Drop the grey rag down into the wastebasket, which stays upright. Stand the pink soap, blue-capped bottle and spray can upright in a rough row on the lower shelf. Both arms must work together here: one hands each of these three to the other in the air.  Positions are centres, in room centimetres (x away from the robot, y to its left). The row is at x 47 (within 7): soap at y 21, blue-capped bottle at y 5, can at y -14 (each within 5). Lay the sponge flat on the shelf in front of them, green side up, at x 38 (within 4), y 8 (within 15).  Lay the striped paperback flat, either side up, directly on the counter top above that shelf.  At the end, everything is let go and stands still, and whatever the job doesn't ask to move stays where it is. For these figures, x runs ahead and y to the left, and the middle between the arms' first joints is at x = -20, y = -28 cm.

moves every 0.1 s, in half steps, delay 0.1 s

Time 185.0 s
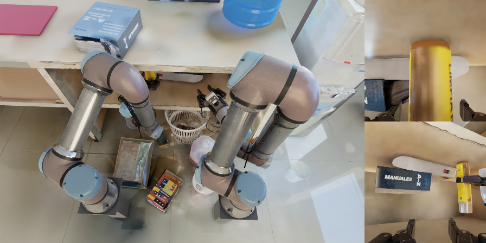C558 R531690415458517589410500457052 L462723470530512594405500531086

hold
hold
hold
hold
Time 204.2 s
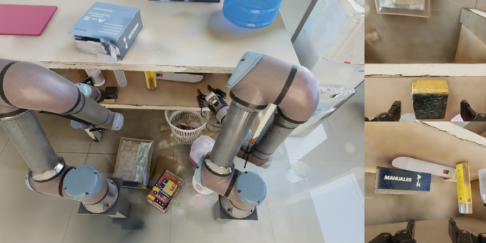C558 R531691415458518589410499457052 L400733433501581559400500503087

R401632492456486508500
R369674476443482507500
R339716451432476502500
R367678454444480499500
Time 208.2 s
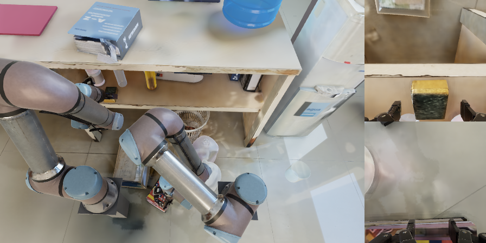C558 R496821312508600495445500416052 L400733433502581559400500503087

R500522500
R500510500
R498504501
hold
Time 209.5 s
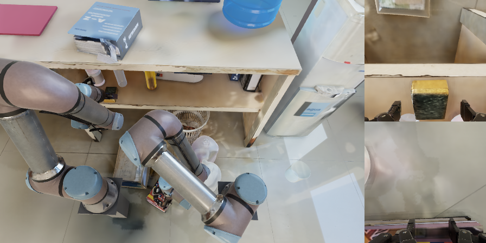C558 R494825314507600495445500416052 L400733433502581559400500503087

R464498524
R462498525
R459498526
R460498525
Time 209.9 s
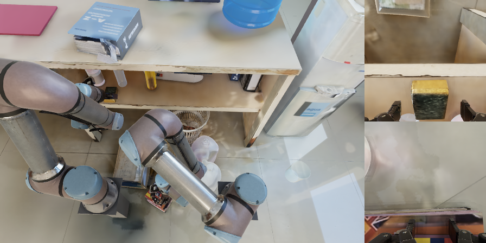C558 R490825316507600495445500416052 L400733433502581559400500503087

R471486519
R481474511
R491464505
R496456501
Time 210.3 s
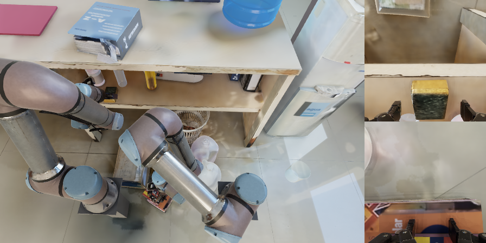C558 R486823319507600495445500416052 L400733433502581559400500503087

R502460499
R495466504497514493500
R489474511492530484500
R483476517491542476500
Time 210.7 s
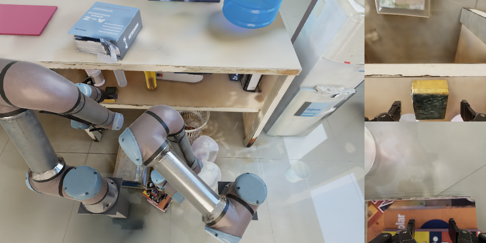C558 R486819319508600495444500417052 L400733433502581559400500503087

R476478522489552472500
R473474525490556467500
R471472526490556467500
R472472528491558465500
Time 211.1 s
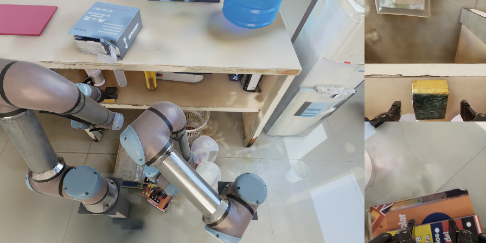C558 R483817321517598488429504430052 L400733433502581559400500503087

R472470528493558464500
R472470528492558462500
R472470528494556462500
R469470526496556461500
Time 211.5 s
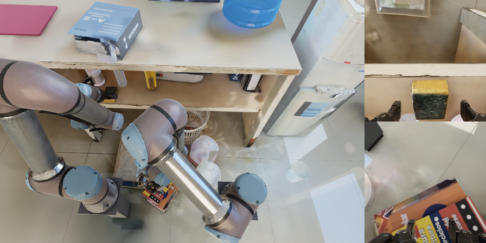C558 R480814324527594479415513448052 L400733433502581559400500503087

R469472526495554459500
R469474526497554458500
R470476528497554458500
R472480528498552456500
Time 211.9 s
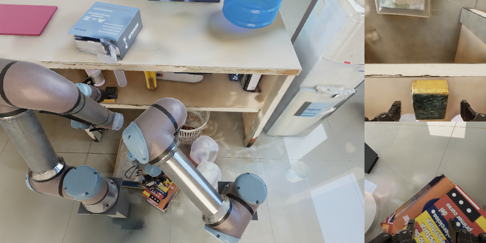C558 R476810327537588470409527468052 L400733433502581559400500503087

R473484525498552456500
R473488525500550453500
R473492525501550452500
R473498525501548452500
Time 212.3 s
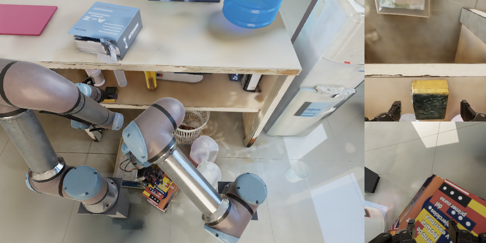C558 R472808331545580461411544488052 L400733433502581559400500503087

R473502525503548450500
R473508525503546450500
R473512525503544450500
R480510520502534461500
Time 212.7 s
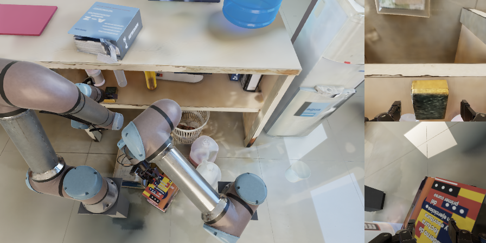C558 R469809334551571452421561506052 L400733433502581559400500503087

R481514518501530463500
R483516517502528465500
R485518516503526467500
R485518516503524467500
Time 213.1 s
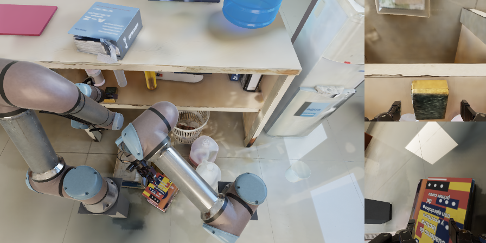C558 R466810336555563445433573516052 L400733433502581559400500503087

R486518514501522470500
R486518514502520471500
R487518511501518474500
R491514510500514478500
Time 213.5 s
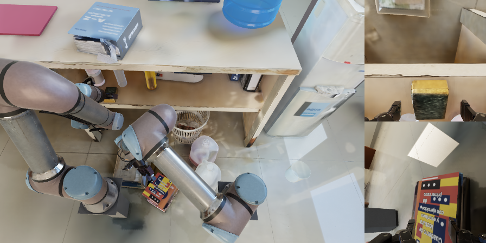C558 R464812338557556441445580523052 L400733433502581559400500503087

R493514509501512480500
R493512509500510483500
R495512508501510485500
R494512507501510485500
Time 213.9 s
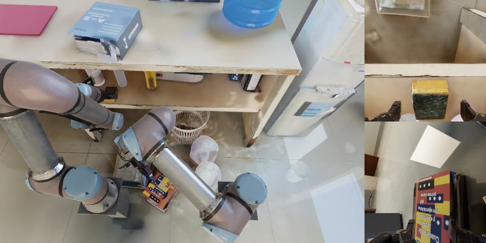C558 R463814339559552438453585526052 L400733433502581559400500503087

R494512507501510487500
R496510506501508487500
R496510506500508489500
R498508505500506489500
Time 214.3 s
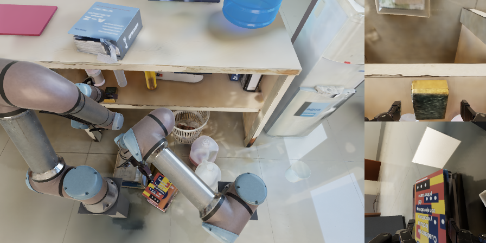C558 R462815340559549436459587528052 L400733433502581559400500503087

R498508505500506489500
R497506503501506491500
R499506503501504491500
R499506503500504494500
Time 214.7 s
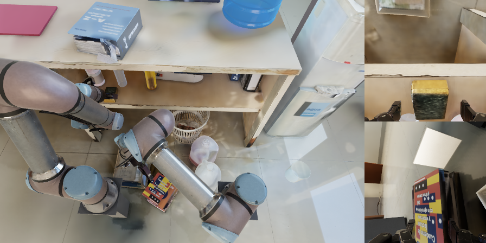C558 R461816340560547435464588530052 L400733433502581559400500503087

R499506503500504494500
R499506503500504494500
R498506505499504492500
R498506505499504492500
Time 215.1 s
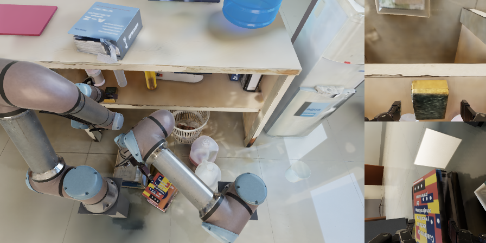C558 R461817340560545434466589530052 L400733433502581559400500503087

R498508505499504492500
R499508503501504491500
R499506503502504493500
R501504502500504496500
